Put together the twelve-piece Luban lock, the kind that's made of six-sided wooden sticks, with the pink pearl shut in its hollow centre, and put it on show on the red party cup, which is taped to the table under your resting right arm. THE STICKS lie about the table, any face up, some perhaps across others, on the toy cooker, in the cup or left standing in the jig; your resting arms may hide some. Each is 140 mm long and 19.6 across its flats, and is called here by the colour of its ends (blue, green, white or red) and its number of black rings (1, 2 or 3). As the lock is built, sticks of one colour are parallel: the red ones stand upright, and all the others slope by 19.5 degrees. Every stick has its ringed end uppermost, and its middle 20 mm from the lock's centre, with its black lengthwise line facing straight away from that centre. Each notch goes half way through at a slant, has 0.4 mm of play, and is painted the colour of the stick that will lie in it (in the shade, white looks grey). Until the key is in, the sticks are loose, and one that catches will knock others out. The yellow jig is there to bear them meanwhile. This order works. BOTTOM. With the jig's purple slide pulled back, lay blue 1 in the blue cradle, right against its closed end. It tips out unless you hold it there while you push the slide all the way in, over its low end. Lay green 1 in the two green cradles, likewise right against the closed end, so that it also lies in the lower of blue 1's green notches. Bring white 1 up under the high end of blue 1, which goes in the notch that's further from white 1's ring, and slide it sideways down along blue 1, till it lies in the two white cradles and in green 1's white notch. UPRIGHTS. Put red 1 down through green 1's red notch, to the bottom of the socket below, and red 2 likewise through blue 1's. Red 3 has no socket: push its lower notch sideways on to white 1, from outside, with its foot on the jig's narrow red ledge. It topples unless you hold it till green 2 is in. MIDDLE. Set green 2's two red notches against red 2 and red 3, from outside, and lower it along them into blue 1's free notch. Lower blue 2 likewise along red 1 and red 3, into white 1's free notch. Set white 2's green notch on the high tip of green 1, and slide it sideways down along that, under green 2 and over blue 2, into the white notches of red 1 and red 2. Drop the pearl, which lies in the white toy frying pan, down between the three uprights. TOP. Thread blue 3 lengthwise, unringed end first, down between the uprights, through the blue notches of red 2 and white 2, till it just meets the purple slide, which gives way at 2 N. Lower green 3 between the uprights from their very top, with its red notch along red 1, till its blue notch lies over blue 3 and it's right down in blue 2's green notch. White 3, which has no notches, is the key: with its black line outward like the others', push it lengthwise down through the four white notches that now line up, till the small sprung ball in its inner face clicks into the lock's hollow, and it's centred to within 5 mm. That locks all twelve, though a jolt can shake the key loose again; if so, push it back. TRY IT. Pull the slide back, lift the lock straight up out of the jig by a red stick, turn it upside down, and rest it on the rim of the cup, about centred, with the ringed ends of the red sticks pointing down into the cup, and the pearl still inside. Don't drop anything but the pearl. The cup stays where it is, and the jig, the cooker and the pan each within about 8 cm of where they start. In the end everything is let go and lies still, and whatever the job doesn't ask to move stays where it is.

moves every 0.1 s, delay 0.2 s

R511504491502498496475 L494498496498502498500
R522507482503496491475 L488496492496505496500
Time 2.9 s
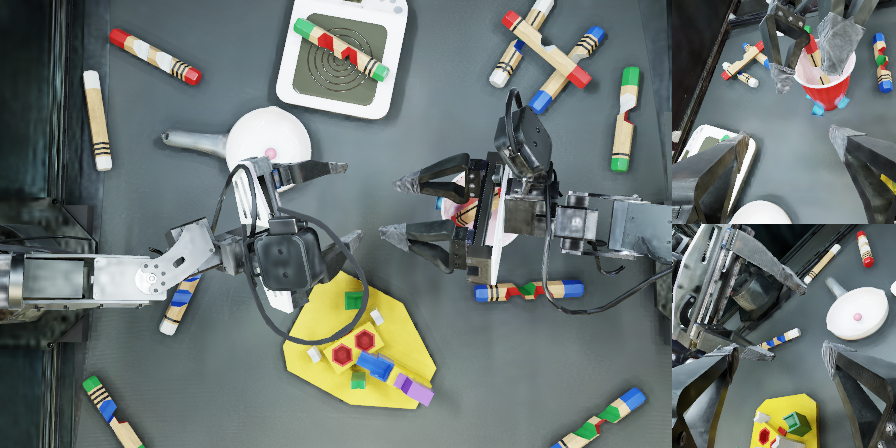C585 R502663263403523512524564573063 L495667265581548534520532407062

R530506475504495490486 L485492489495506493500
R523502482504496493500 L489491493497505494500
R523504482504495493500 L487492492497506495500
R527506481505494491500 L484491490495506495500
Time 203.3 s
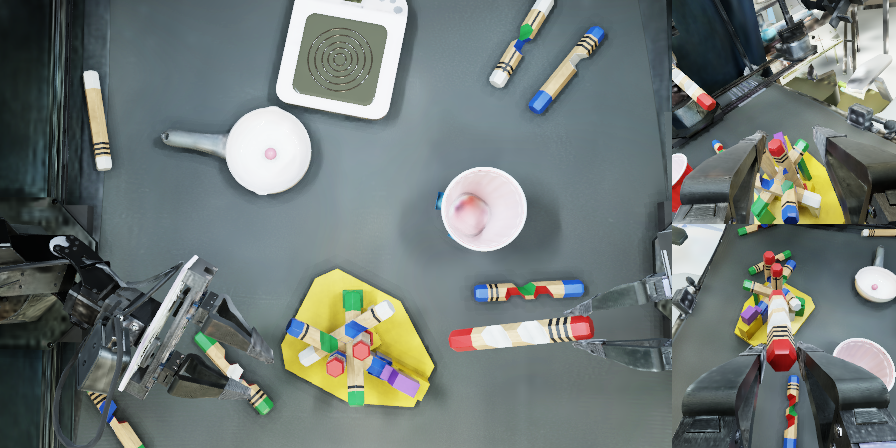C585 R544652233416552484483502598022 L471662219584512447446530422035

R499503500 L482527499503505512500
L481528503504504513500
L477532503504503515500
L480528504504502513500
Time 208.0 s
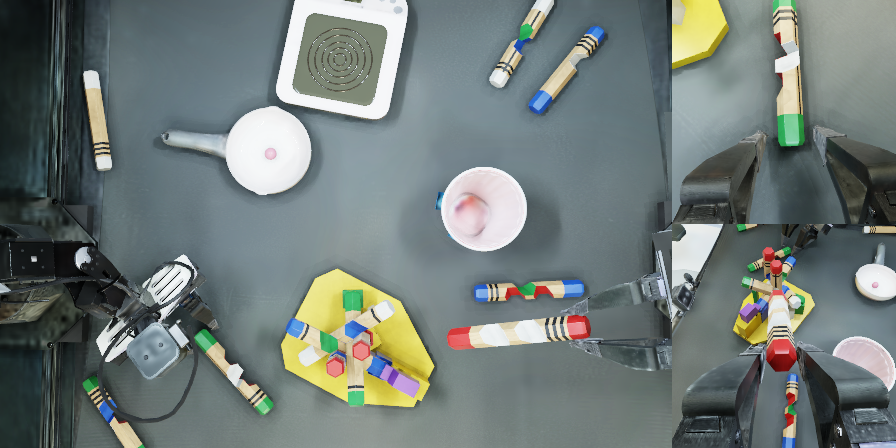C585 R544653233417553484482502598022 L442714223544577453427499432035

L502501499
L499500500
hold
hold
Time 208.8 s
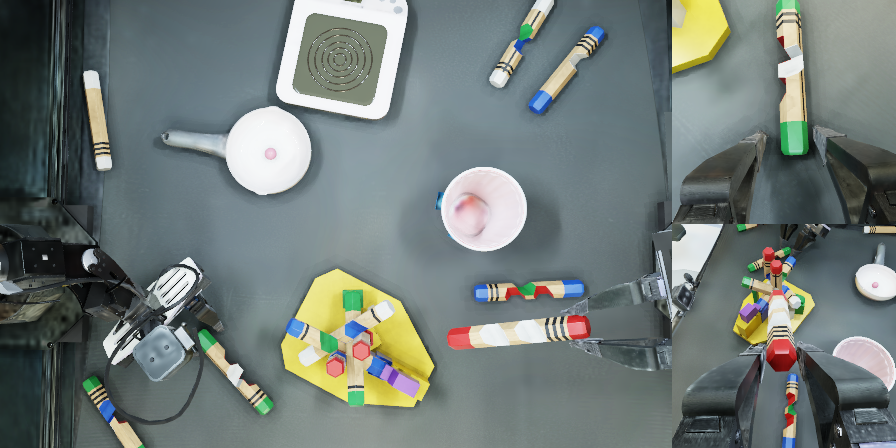C585 R544653233417553484482502598022 L444715222545576453427500431035

hold
hold
hold
hold
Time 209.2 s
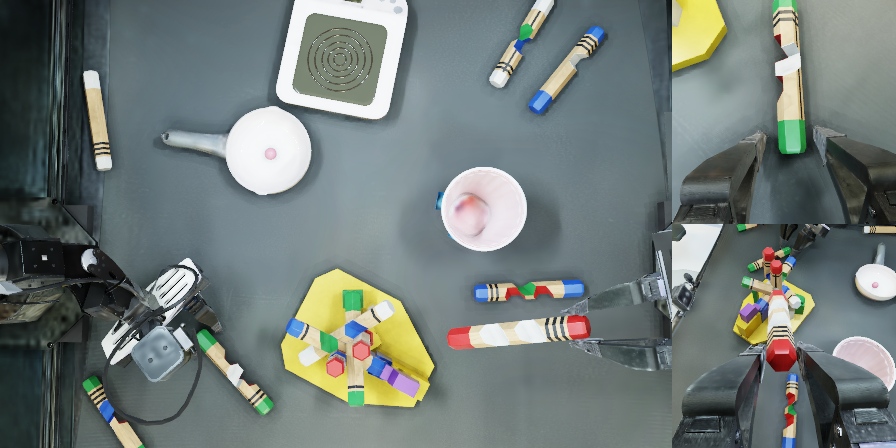C585 R544653233417553484482502598022 L443715222544576453427500432035

L500500500500500500464
L500500500500500500464
L500500500500500500478
L500501501500499500479
L499500500500500500479
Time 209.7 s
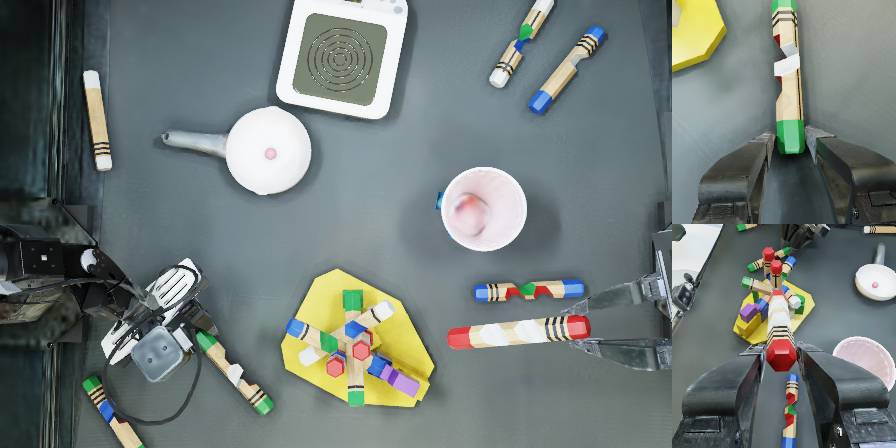C585 R544653233417553484482502598022 L443715222544576452427500432021

hold
hold
hold
hold
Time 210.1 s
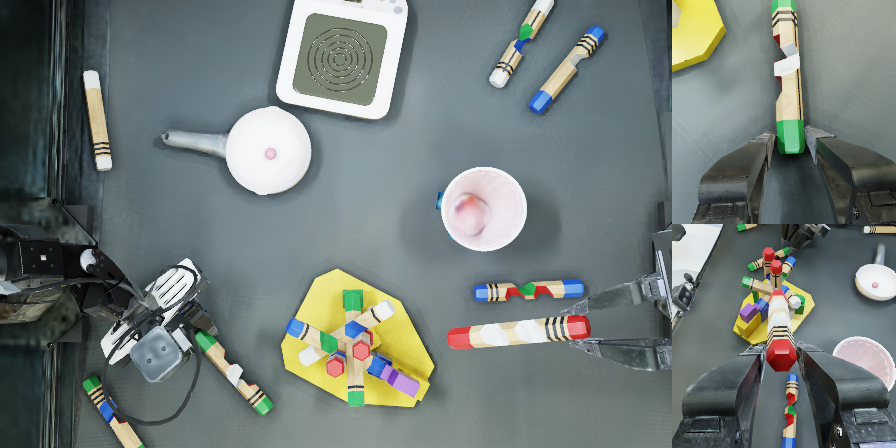C585 R544653233417553484482502598022 L443715222544576452426500432021

hold
L502497501499499499490
L503495501499498498490
L501484503498499498490
L499475505
L507466509499505495490
L515462512501510491490
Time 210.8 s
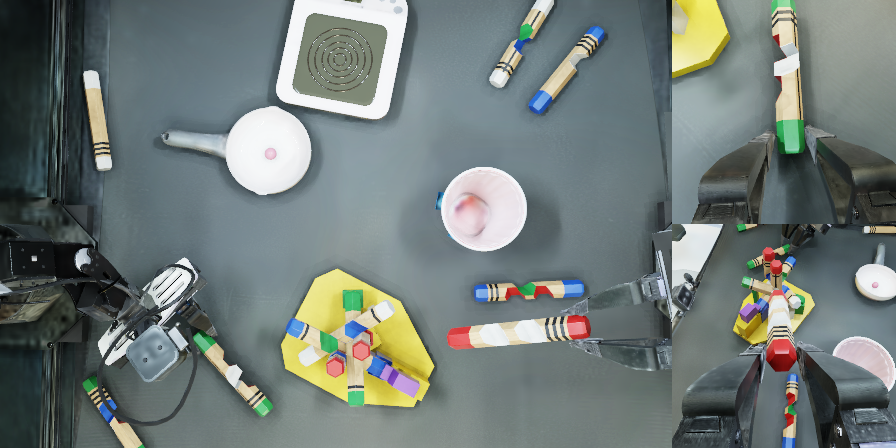C585 R544653233417553484482502598022 L443712222545575451427499431022

L526463513500513487490
L533464512500515485490
L525476507499510489490
L514488504500504495490
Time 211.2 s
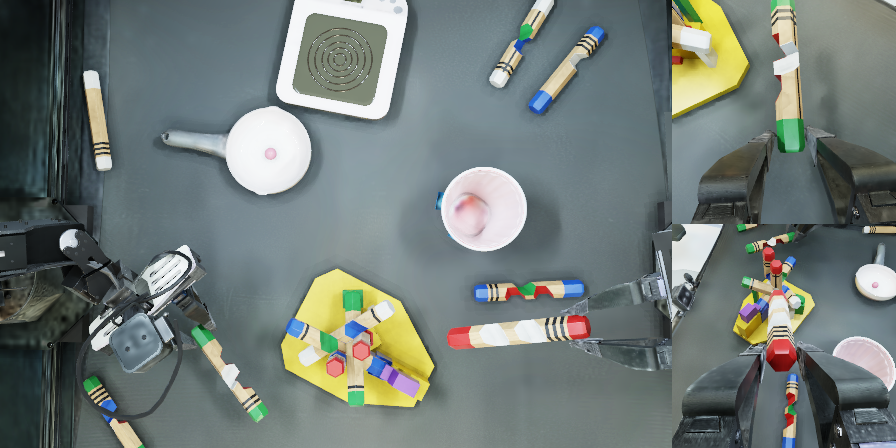C585 R544653233417553484482502598022 L447700225547570445420507440022

L507496502
L506498501
L506497502
L506498501
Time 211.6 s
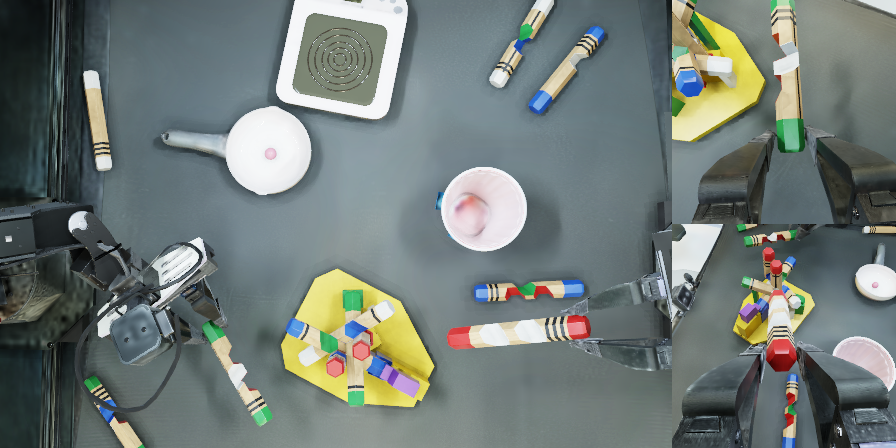C585 R544653233417553484482502598022 L450696227547567442417511445022

L505498501
L503499501
L502499501
hold
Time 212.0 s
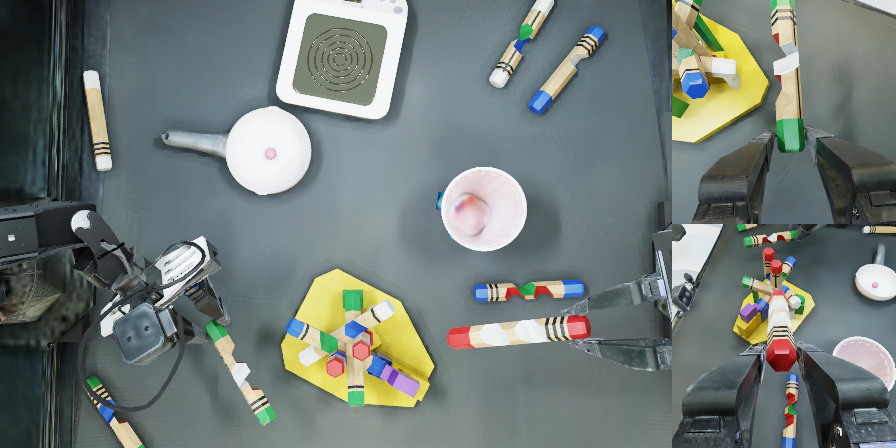C585 R544653233417553484482502598022 L452695227548567443417512445022

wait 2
R493500503506497495490 L500496503503497494490
R484501505512495490490 L500492506505494489490
R480500506515493487490 L497490507507492486490
R480498505515492488490 L494491507508491486490
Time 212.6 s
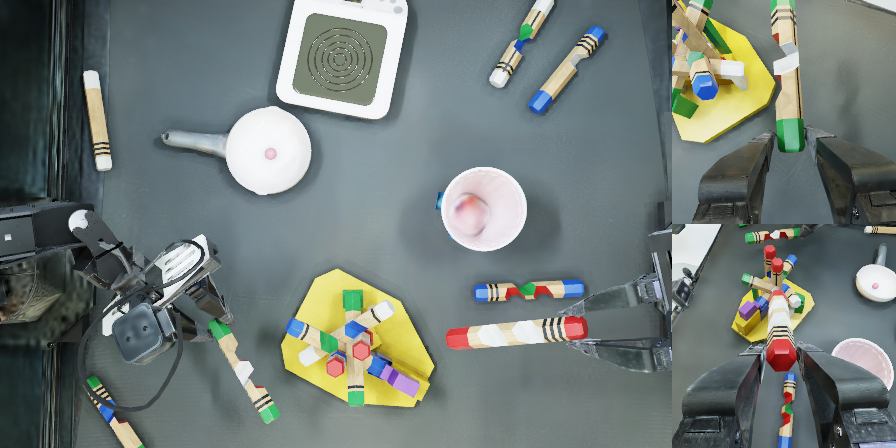C585 R542654233419557485480498598022 L453694228552565445419517444022

R482499505514490488490 L494491508508491486490
R482498505514489489490 L494492509509492487490
R481497504513489489490 L494491510509492487490
R482497504512489489490 L494491510510492487490
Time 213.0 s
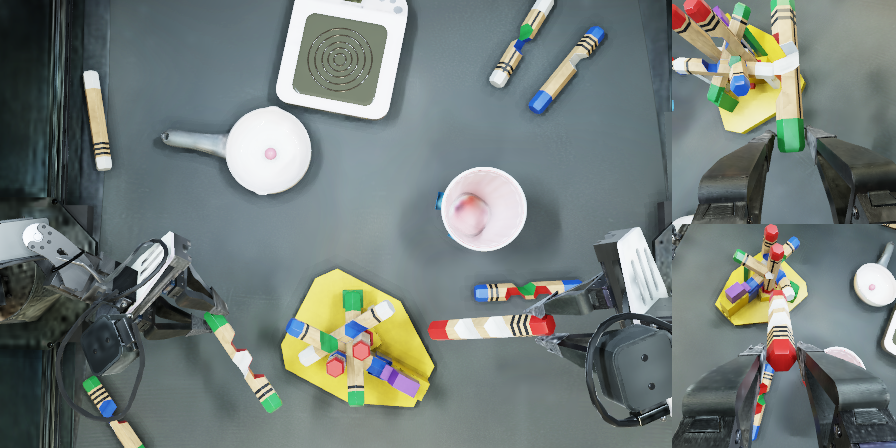C585 R535654234431571488466483593022 L453689231569559458431539439022

R482497504512488489490 L493489512510491488490
R482497504511487490490 L493489512510491489490
R481496504510487490490 L493486516511490491490
R481495504510486490490 L493484518510489492490
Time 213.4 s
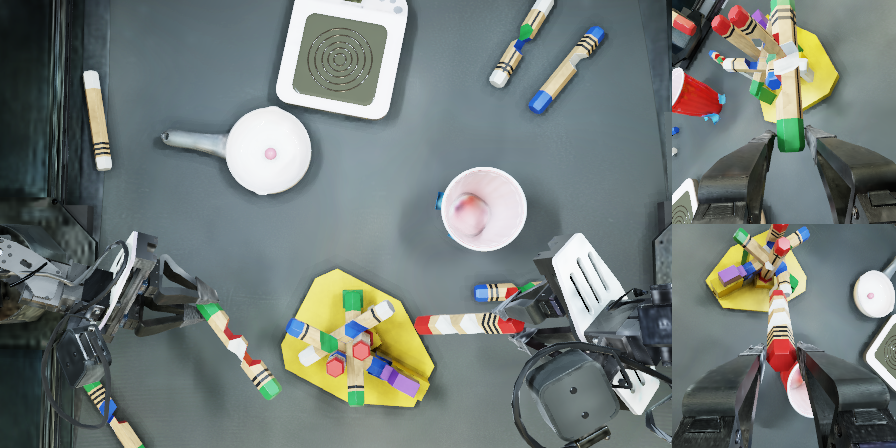C585 R528654234443582490449475582022 L453683236583549474446560441022

R482496505509486490490 L493481521510488496490
R482495505509485491490 L494481522509487499490
R489495504505491495490 L494486514505492502490
R489495503505491495490 L495483516500490507490
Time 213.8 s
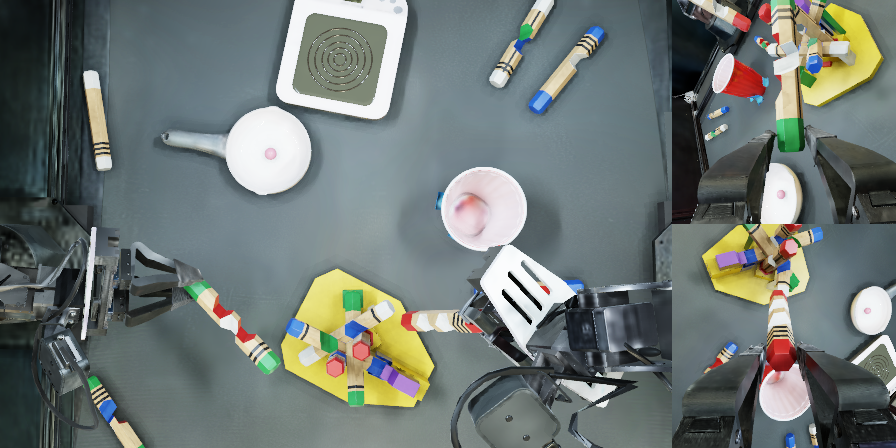C585 R521655235456590492431472567022 L451675243590542492461573444022

R486494504507488493490 L495478519498488511490
R483494504507485492490 L496478520496487514490
R483494504507483492490 L497480520495487515490
R482492505507483492490 L496487523494486516490
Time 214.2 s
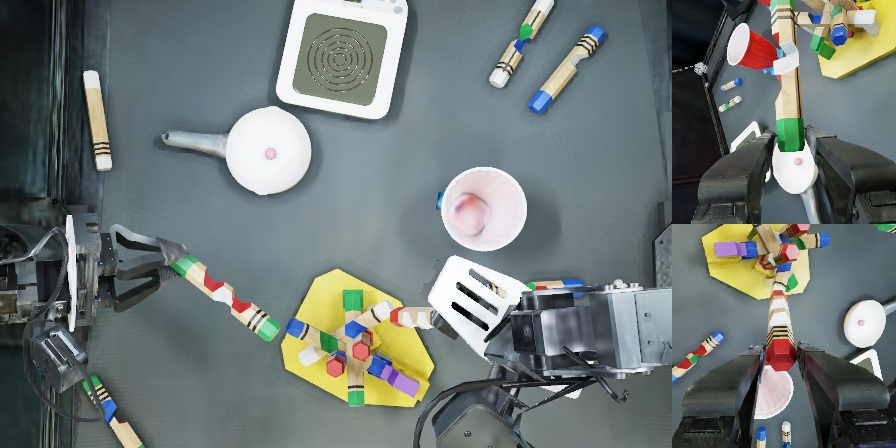C585 R515655235466594493419474553022 L449669249587550506462573444022

R481491505506483493490 L496490524494487515490
R480490505505482493490 L495492522492489515490
R480491505505482494490 L494493520491490515490
R481493506505482494490 L494494516488492515490
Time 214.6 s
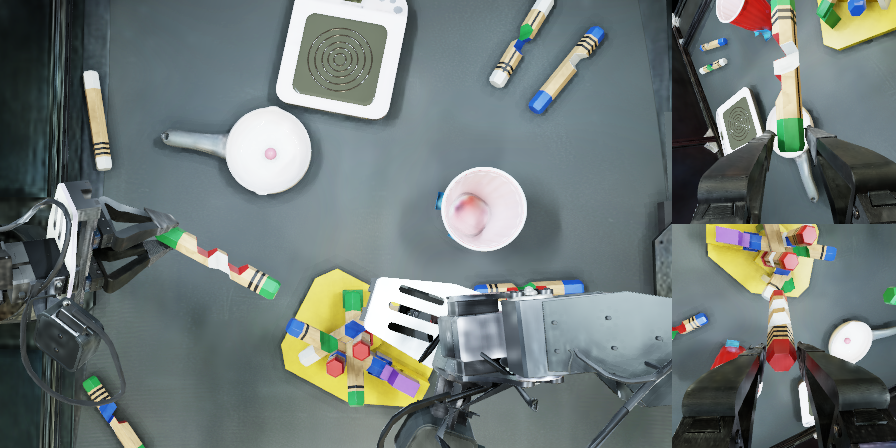C585 R508654235477597495407480530022 L447665257574566514458561433022

R481496505504482494490 L494493511487494514490
R482499506504482495490 L495492508484497511490
R483502506503482495490 L497491505483499510490
R483506506503481495490 L499489505481500507490
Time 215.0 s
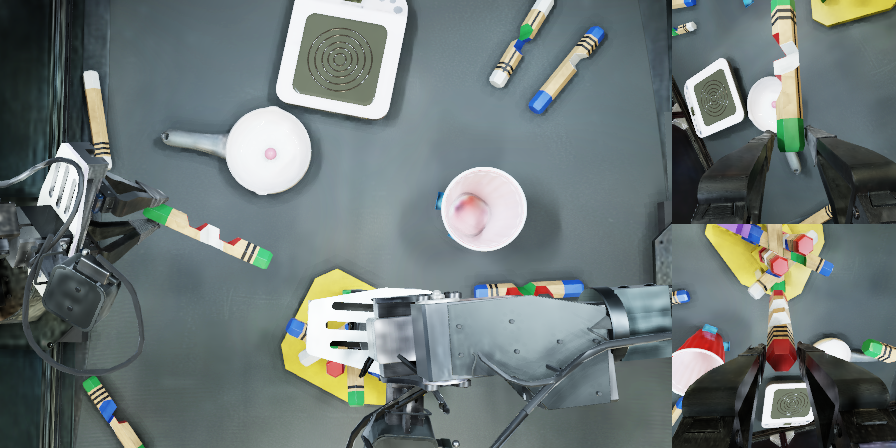C585 R499655236487599497401487505022 L444663262559580509453543423022

R483509507503481495490 L500487504481502504490
R483514507502481495490 L502485505480502499490
R484518507502481496490 L504483506480503496490
R484519505501481497490 L505481508482503493490
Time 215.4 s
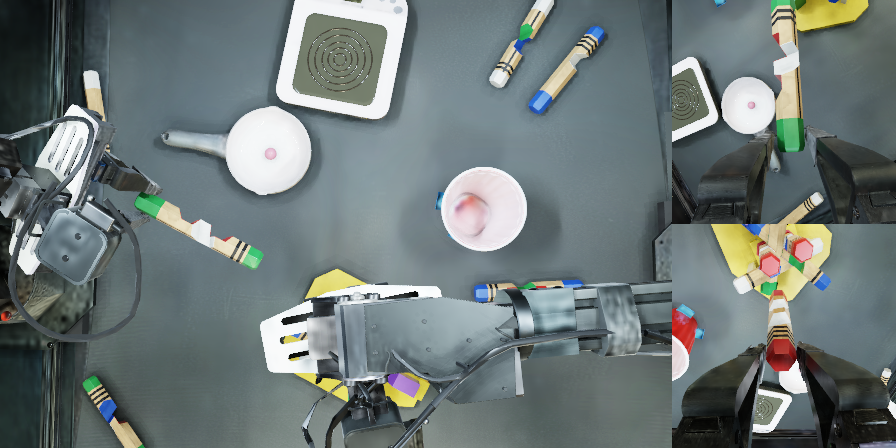C585 R492662236495600499402495479022 L443660264552585489448521417022

R485516505501483498490 L505482509485502492490
R489510504500487498490 L504485508488501493490
R494506502500491500490 L502488508490501492490
R497503500500493501490 L502490507491501492490
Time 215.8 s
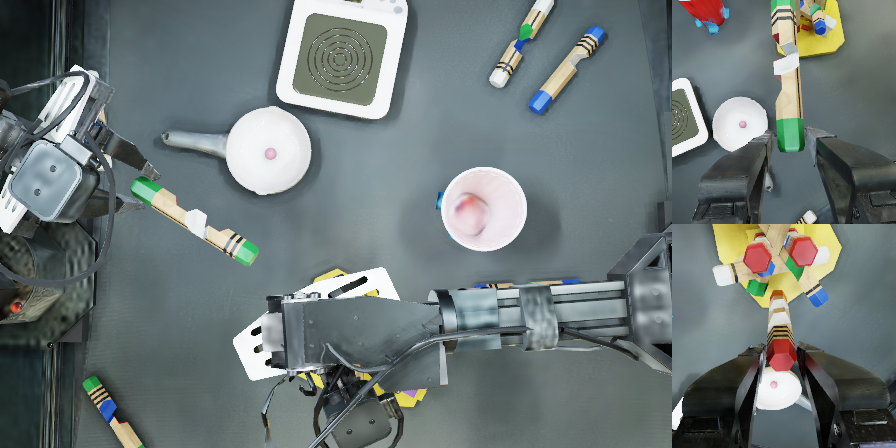C585 R485673236501600500410501457022 L444655266557577471446508416022

R499501498500494501490 L501492508492500493490
R501502498500495500490 L501493506493500494490
R503498498500497500490 L501495504495500496490
R506496496 L501496503495500496490
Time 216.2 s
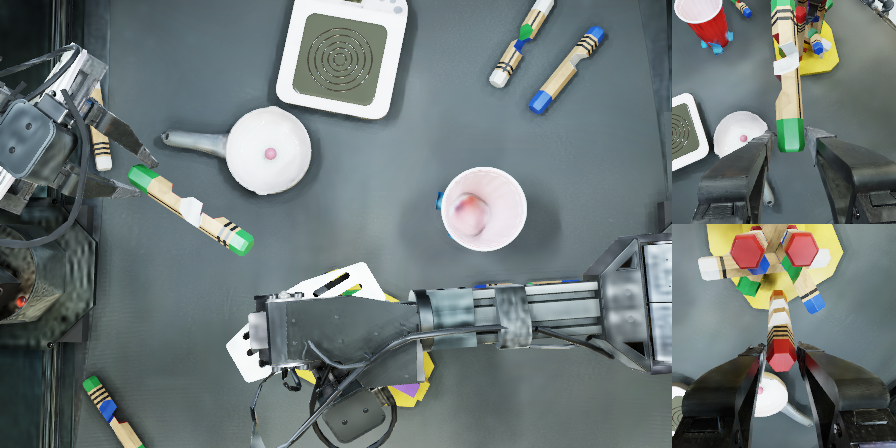C585 R482677236501600500414501449022 L444652269563568463446504416022

R508495494 L500497503495501495490
R509495493 L500497504494500494490
R509492493 L499497503493500495490
R509489494 L499499502493500495490
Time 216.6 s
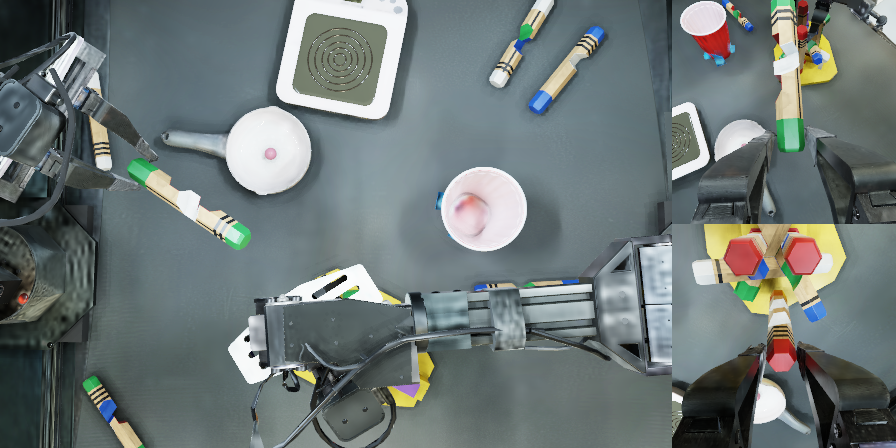C585 R482681235503600500415502448022 L445650270566563459445503417022

R507484495 L499501500494500497490
R506481498500500503490 L499502499496500499490
R505480499500500503490 L499502498
R505480499 L499502498
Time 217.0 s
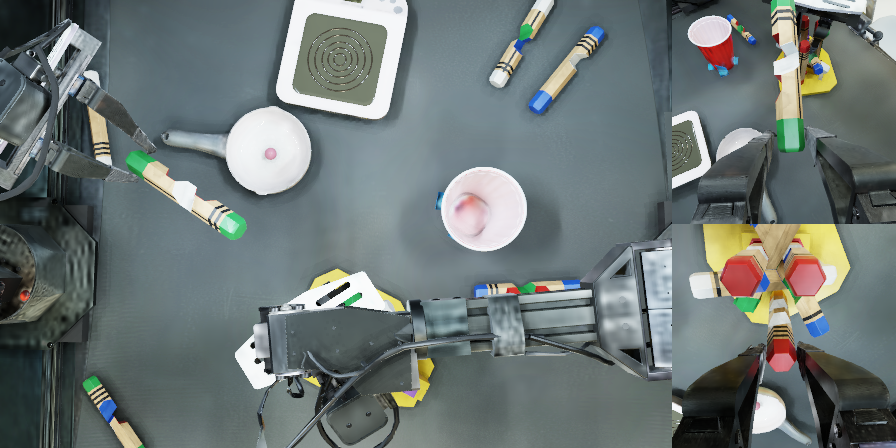C585 R483684234504600500415503448022 L445649271569557456445502416022

R506481499 L499502498
R505480499 L499502498
R504484499 L499502499
R503491499
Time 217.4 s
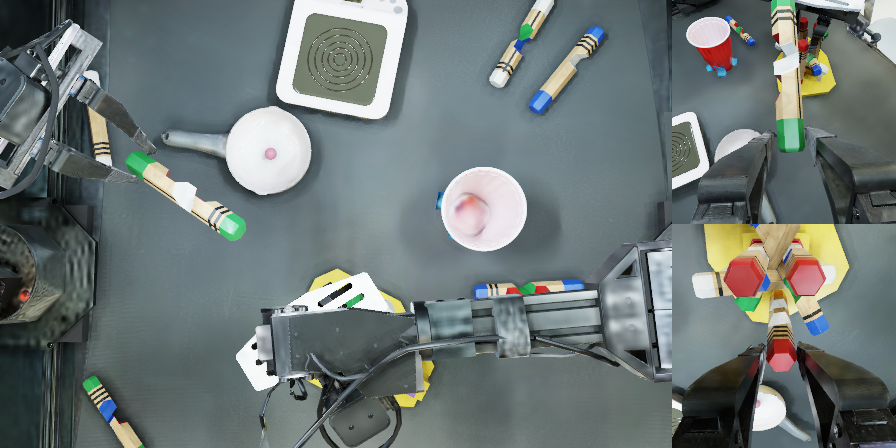C585 R484682234502600501415502448022 L445649271569556455445501417022

R502496499
hold
hold
hold
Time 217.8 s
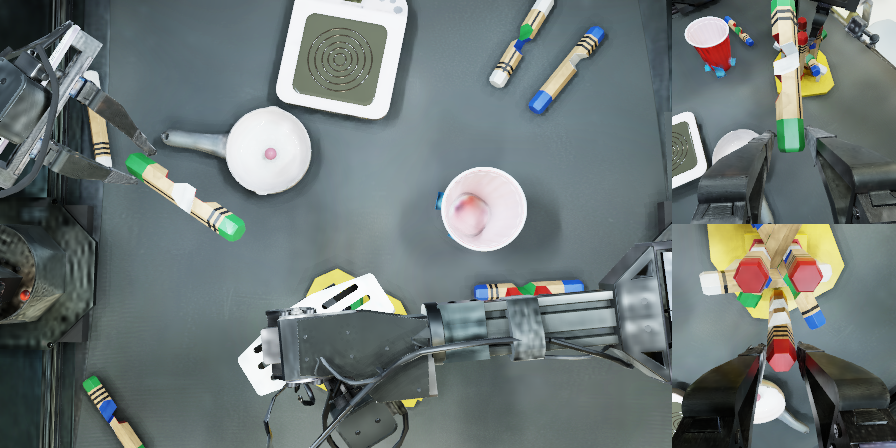C585 R484679233501600500415501447022 L445650271569556454445500417022

hold
R502501498
R503504496
R502504496
R502505495
R502505496
R501504496
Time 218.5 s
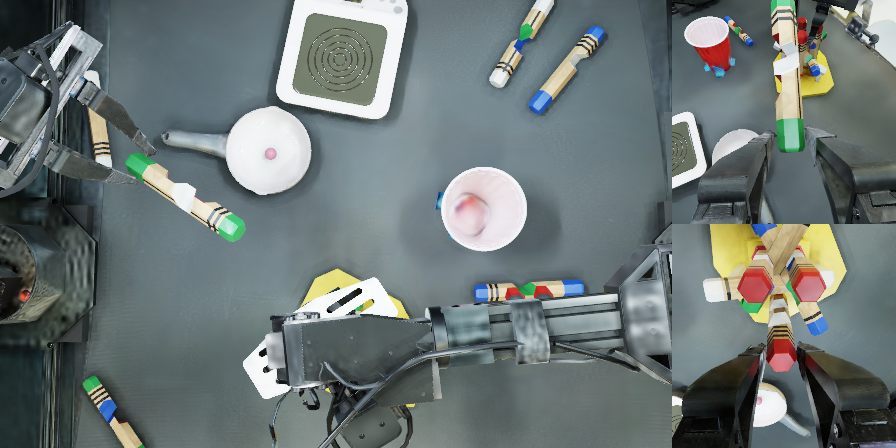C585 R486680232502600501415502447022 L445650271569556454445500417022

R501504496
R502504495
R502503496
R501503498
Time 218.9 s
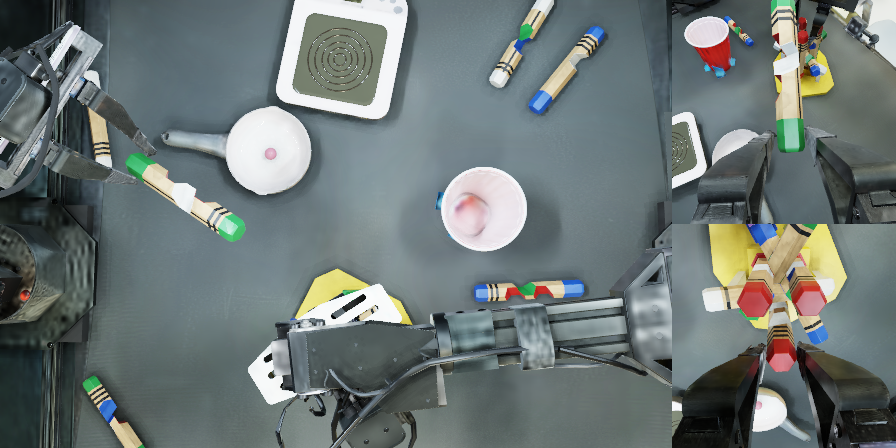C585 R487681231502600501415502447022 L445650271569556454445500417022

R500502499
hold
hold
hold
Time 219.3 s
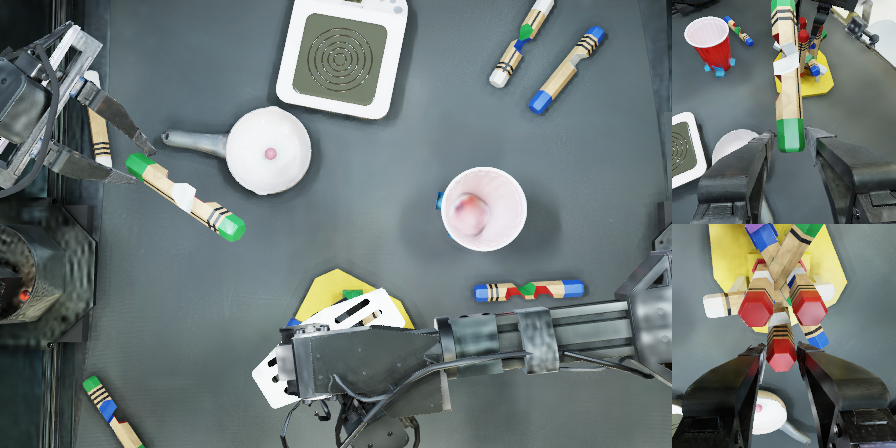C585 R487682230502600501415502447022 L445650271569556454445500417022

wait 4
R500501499
R501502497
R502501496
R503501495
R502500496
R501499496
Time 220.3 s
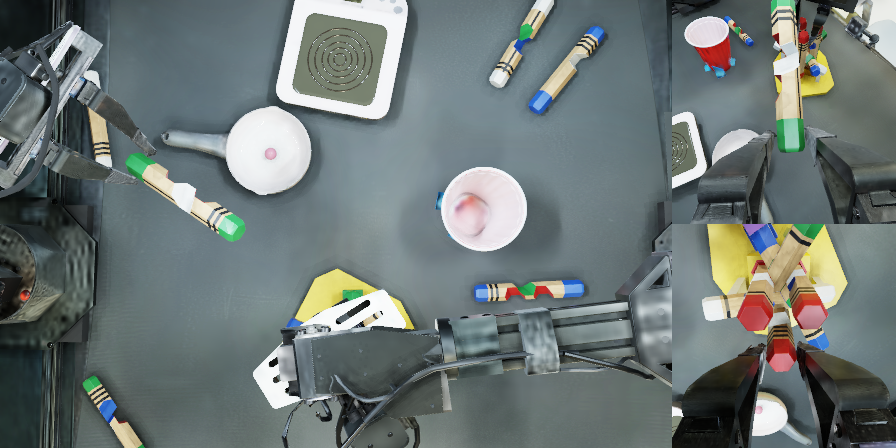C585 R488682229501600501415501448022 L445650271569556454445500417022

R501501496
R501500497
R501500497
R501499496
R500500497
R500500498
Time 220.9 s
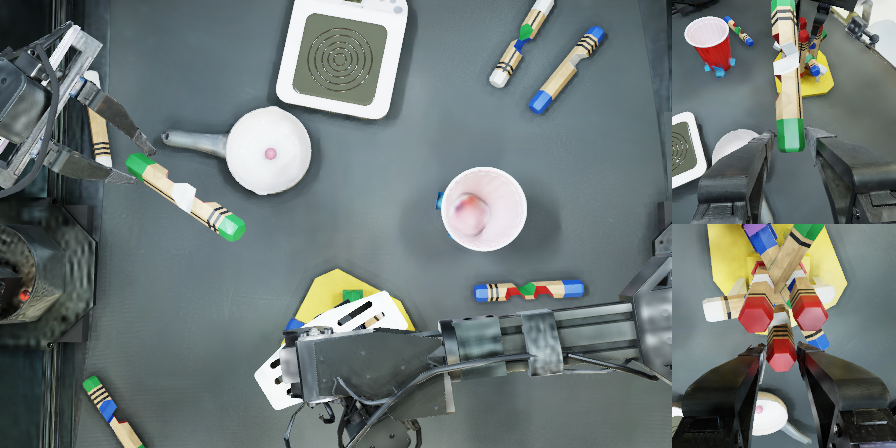C585 R488682229501600501415501448022 L445650271569556454445500417022

hold
hold
hold
hold
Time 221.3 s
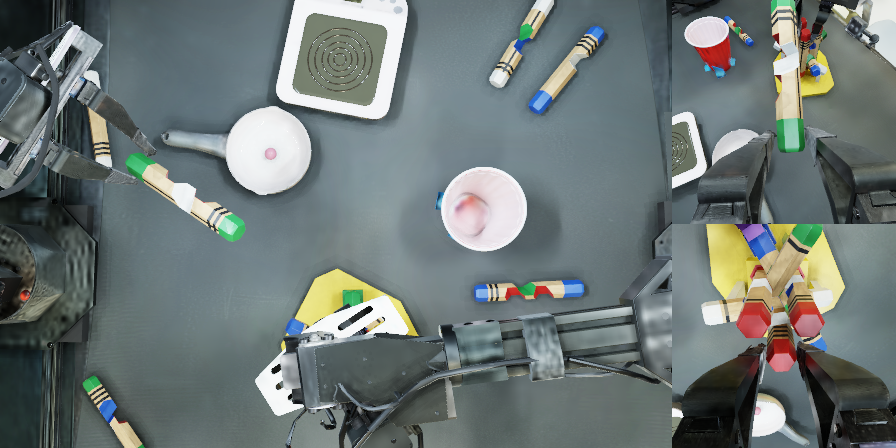C585 R488682228501600501415501447022 L445650271569556454445500417022

hold
L489508502504496506490
L478517502507492512490
L470521505510489515490
L467522506511488515490
L467522509511487515490
L468521511511486515490
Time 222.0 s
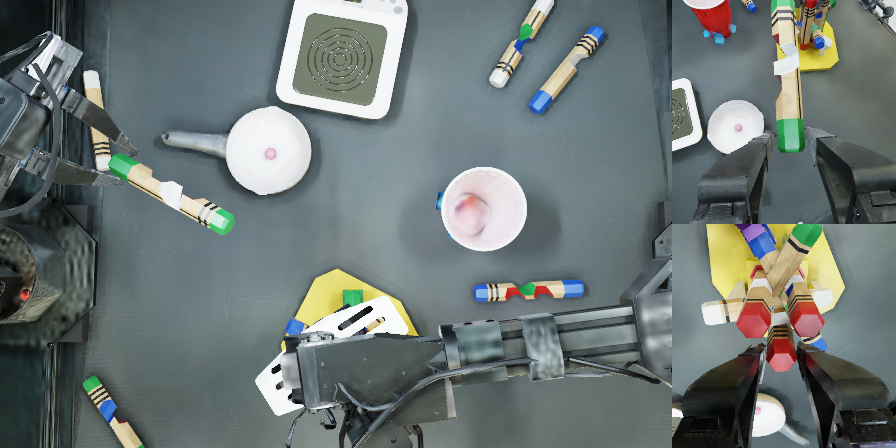C585 R488682228501600501415501447022 L437655272565568466452501412022

L469521515512485515490
L469520518512485514490
L471518522512485513490
L471517525513485512490
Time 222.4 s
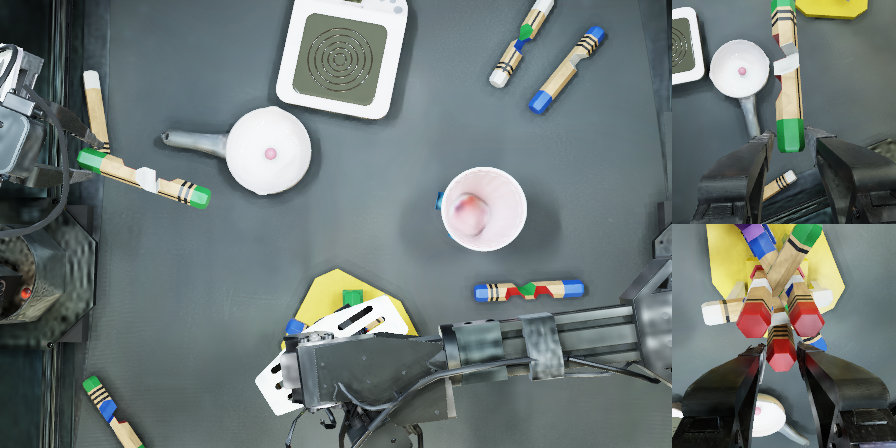C585 R488682228501600500415501447022 L426662276555582486467506406022

L472515528514485512490
L474513531514485511490
L476510535515486511490
L478508538516487510490
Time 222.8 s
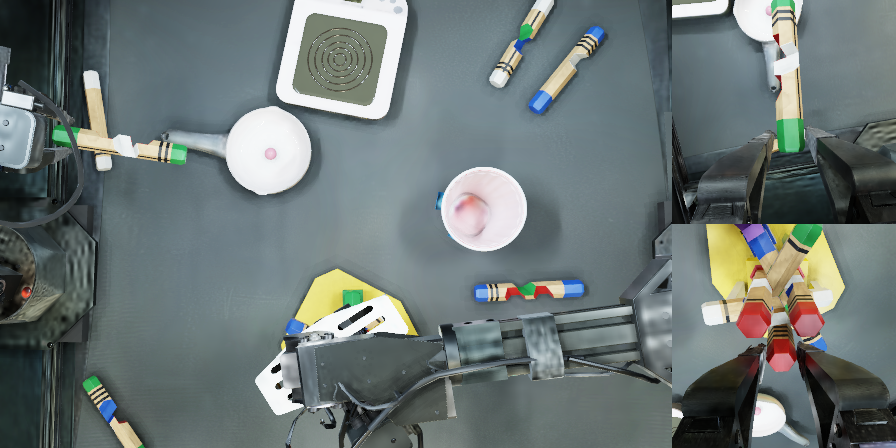C585 R488682228501600500415501447022 L417668284543590508483517403022

L483505541518489509490
L487502542518490507490
L493501531513494505490
L495498532514495505490
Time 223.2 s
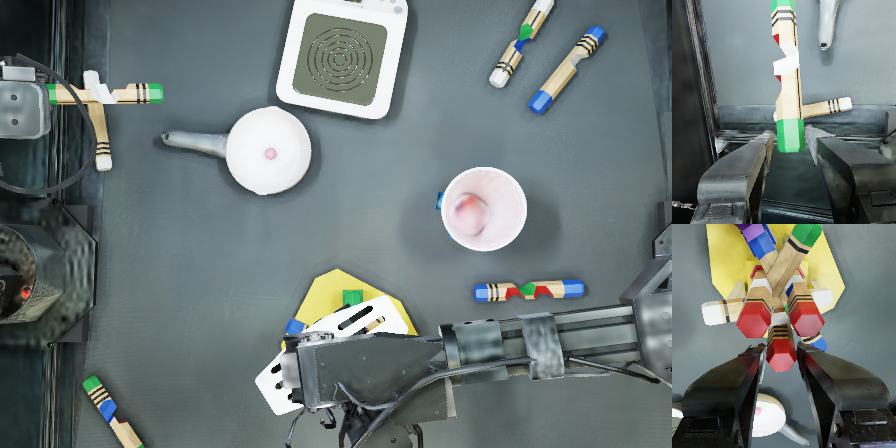C585 R488682228501600500415501447022 L409670298530590532496535406022

L496496537517496505490
L498496530514498504490
L502493531515499502490
L504489535518499502490
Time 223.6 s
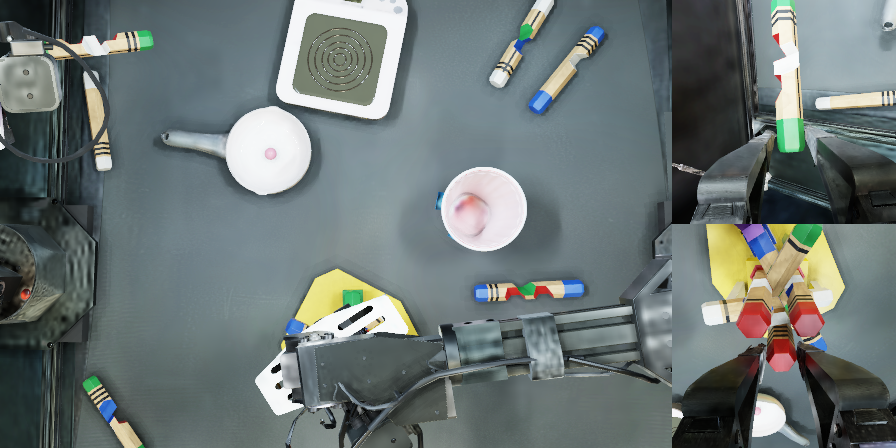C585 R488682228501600500415501447022 L407669310523584549500550413022

L504490527515500501490
L510488526516502501490
L514485531519504500490
L513488523514504500490
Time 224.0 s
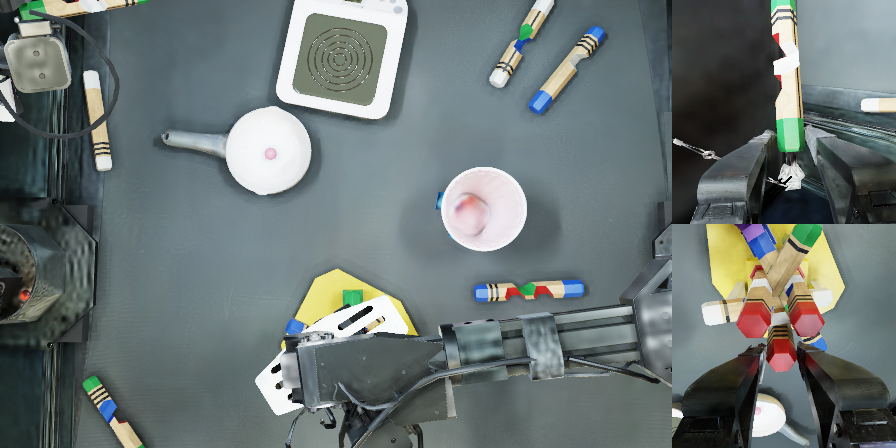C585 R488682228501600500415501447022 L407666320520575563500564424022

L518486520514506499490
L525483521517508498490
L535481519519513496490
L540481515519516496490
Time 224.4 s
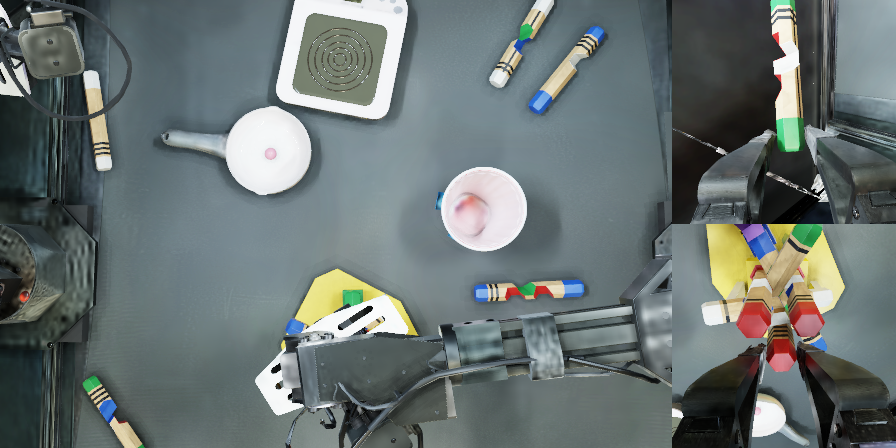C585 R488682228501600500415501447022 L412662328524562574498577436022

L543484508516517495490
L545485502514519495490
L532490498509514497490
L530494494506513497490
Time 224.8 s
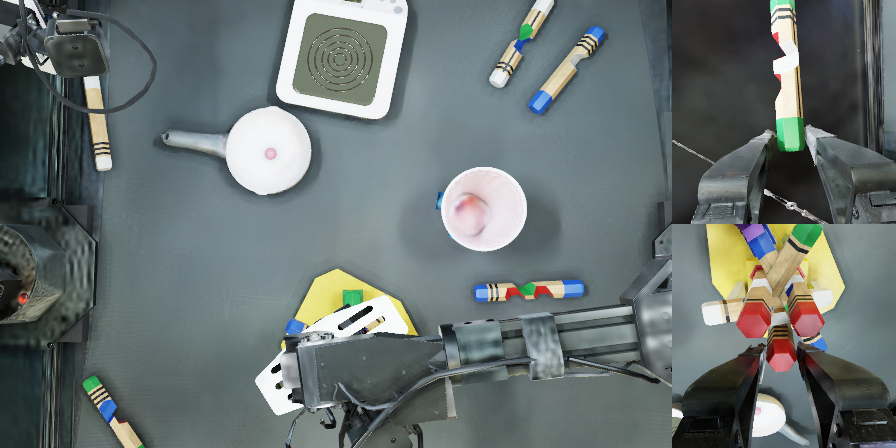C585 R488682228501600500415501447022 L425656333540545580492589454022

L531495491505513497490
L532494489506514497490
L522496492504510498490
L517497492503509498490
